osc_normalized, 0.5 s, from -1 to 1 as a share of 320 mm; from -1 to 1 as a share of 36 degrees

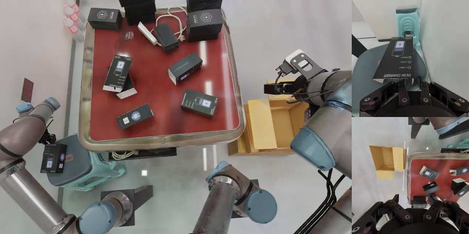R 378 -357 453, 47 1 -88, -1 100 1, 88. L 375 835 -210, -60 -1 -80, 7 100 -7, 40. Camera 145 -33 1008, 28 2 -96, -8 -100 -4

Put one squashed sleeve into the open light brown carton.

[0.071, 0.256, -0.196, -0.087, -0.088, 0.469, 0.09, 0.126, 0.002, 0.215, 0.000, 0.000, 0.000, 0.08]
